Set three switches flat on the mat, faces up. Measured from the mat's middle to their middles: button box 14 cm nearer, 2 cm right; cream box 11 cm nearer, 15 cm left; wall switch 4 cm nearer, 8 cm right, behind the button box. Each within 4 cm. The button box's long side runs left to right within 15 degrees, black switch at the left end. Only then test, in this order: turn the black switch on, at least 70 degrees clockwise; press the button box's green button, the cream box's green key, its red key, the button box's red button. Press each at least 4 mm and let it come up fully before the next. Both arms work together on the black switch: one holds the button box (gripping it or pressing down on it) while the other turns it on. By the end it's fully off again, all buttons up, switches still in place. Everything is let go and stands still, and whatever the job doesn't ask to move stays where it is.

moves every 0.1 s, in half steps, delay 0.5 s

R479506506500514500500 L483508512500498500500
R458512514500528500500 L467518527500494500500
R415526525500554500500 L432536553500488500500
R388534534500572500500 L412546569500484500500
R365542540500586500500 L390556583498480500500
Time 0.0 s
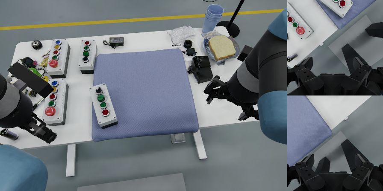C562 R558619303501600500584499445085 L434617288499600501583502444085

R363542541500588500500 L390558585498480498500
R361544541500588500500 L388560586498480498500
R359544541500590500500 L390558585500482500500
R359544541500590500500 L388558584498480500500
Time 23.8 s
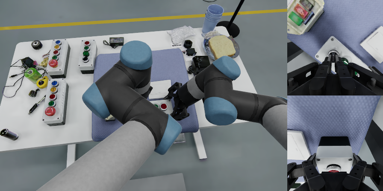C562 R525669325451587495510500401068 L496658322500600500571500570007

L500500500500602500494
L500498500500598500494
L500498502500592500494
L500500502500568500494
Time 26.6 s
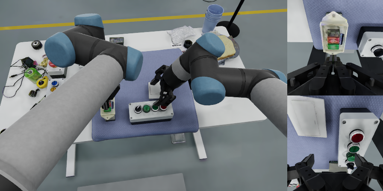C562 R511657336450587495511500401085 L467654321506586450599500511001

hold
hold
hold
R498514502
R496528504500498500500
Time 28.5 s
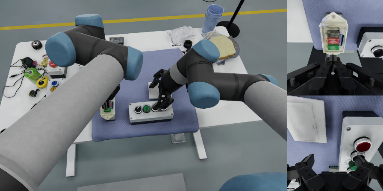C562 R510664336450586494512500401085 L467655321506586450599500511001

R526498505 L500540504
R512496503 L498538500
R502496502 L498526498
R502498502 L498512496
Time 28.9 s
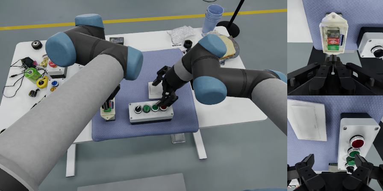C562 R515658336450586494512499401085 L467655321506586450599500511001

R502498502 L498502496
R502498502 L498502496
L498502496
L498502496
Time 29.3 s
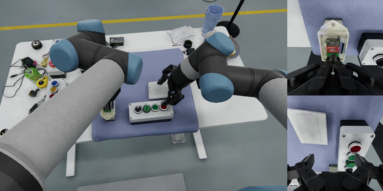C562 R518658337450586494512500401085 L467661322506587451599500512001

hold
L500490498
L500480498
L500472500
L502472500
L500482516
L499492530
L496506534
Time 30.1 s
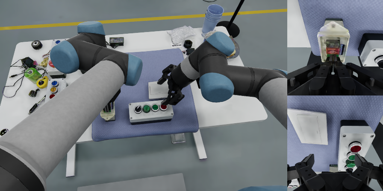C562 R518658337450586494512500401085 L467661322506587450599500512001

L497514524
L499522512
L499524506
L500516502
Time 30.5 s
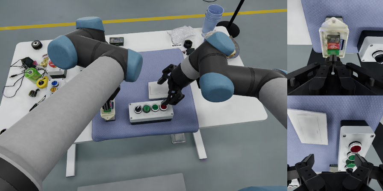C562 R518658337450586494512500401085 L466658323506587450599500512001

L500506502
hold
hold
L500478502
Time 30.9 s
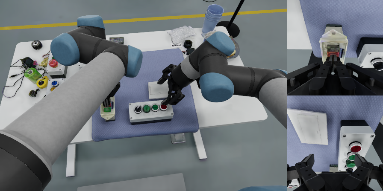C562 R518658337450586494512500401085 L466661326506587450599500512001

L500456502
L500440502
L500440502
R500512500 L500460502
R500526500 L500480502
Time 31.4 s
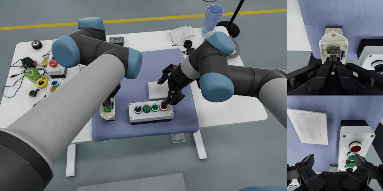C562 R518658337450586494512500401085 L466661326506587450599500512001

R500538500 L500494502
R500540498 L500494502
R500526496 L500496500
R500514496
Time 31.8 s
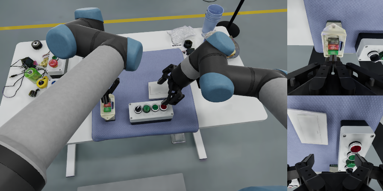C562 R518658337450587494512500401085 L466652326506586450599500512001

R500506496
R498506496
R498506496
R498506496
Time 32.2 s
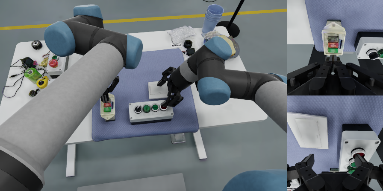C562 R518663338450587495512501401085 L466652327506587450599500512001

R500504498
hold
hold
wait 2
R498482498 L518498498508514499523
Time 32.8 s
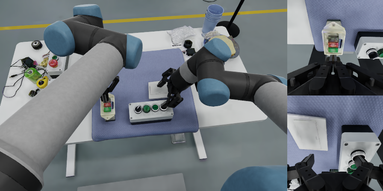C562 R518664337450587494511500401085 L466651327506587451599500512001

R498464498 L537496496517526496523
R524432503 L576492490537554490522
R547416507 L598492487550570485508
R577414512 L616488485558582484500
R591426514 L616488487556580486500
R579448515 L592490488543562489500
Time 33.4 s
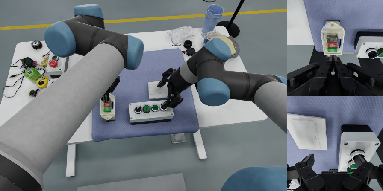C562 R518662337450586494512500401085 L469651326503589454600499504016

R555462510 L565494491531546491500
R523480507 L529498495512520497500
R512486503 L512500497504508500500
R502492502
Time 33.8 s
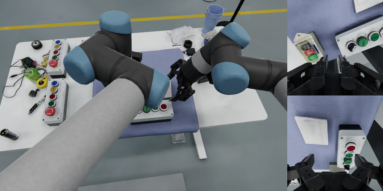C562 R530648338450586493512499401085 L488649324498599487590496458024

R502494502
R502494504
R502494504
R502496502
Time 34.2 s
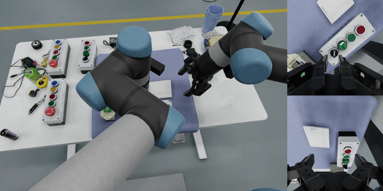C562 R537644339450586493512499401085 L496648323500600500580500441024

hold
hold
hold
hold
L500514498
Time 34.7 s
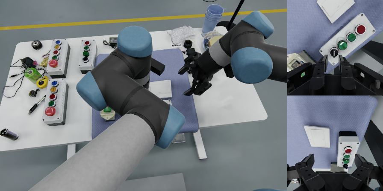C562 R537644339450586494512500401085 L496648323500600500580500441024

L501530494500502500500
L501542494
L498542496
L498538498
L498534498
L498522498500500500490
L498510498500500500490
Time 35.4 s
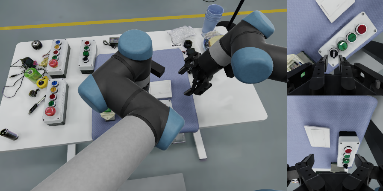C562 R537644339450586494512500401085 L496652322500600500580500440024

L498502498500500500477
L498500498500500500486
L498500500500500500488
L498502500500500500494
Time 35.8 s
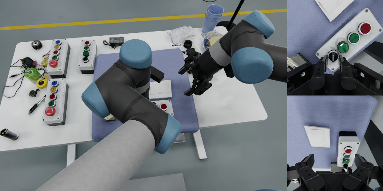C562 R537644339450586494512500401085 L496658322500600500580500440023

L498502500500484500494
L498502500500470500494
L498500500500438500494
L498500500500418500494
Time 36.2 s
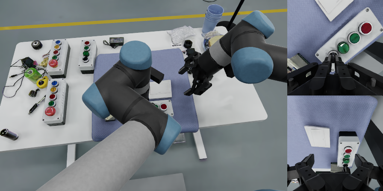C562 R537644339450586494512500401085 L496658322500600500580500440006

L498500500500398500494
L498500500500396500494
L498500500500394500494
L498500500500394500494
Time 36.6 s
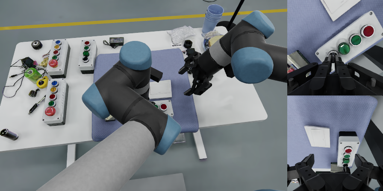C562 R537644339450586494512500401085 L496658322500600500589500455006

L498500500500398500494
L498500500500402500494
L498500500500426500494
L498500500500448500494
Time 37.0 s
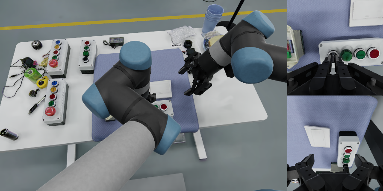C562 R537644339450586494512500401085 L496658322500600500598500519006

L498500500500478500494
L498500500500490500494
hold
hold
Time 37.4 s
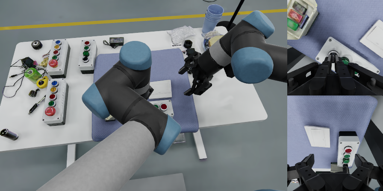C562 R537644339450586494512500401085 L496658322500600500569500572006

L498500500500500500517
L498500500500500500517
L500486500500500500517
L500472500500500500505
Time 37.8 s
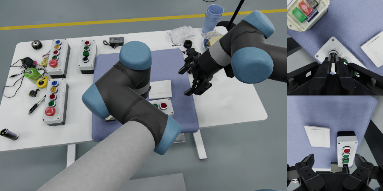C562 R537644339450586494512500401085 L496658322500600500561500579006

L500456500500500500540
L500448500500500500540
L502446502502500500540
L502452502502500500540
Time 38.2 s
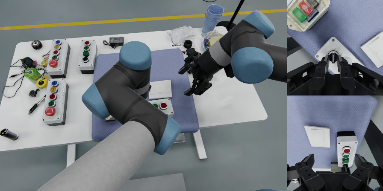C562 R537644339450586494512500401085 L496658322500600500561500579021

L502456502502500498533
L502456502500500498520
L504456502500500498507
L504460502
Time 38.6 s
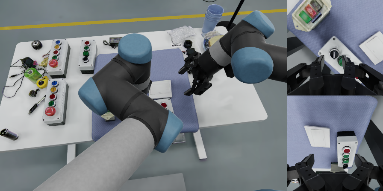C562 R537644339450586494512500401085 L496651322500600499561501579045

L502474502
L502486502
L502494502
L502494502
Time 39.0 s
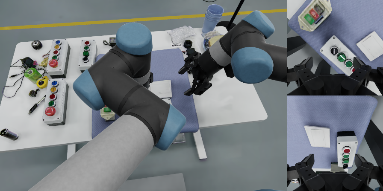C562 R537644339450586494512500401085 L496643322500600500561500579084

L502494502
L502496502
hold
hold
